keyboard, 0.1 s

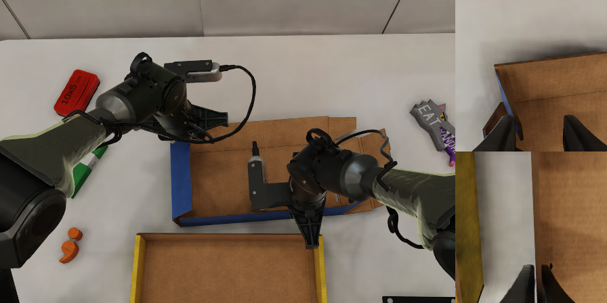R 114 813 234, 3 100 -1, -7 1 100, 3. L -88 771 372, 8 99 15, 100 -8 -1, 31. Camera 857, -2 92 40, 100 2 0

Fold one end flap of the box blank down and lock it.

R> r1 x3 L> a2 r4 w1 e5 j1 z13
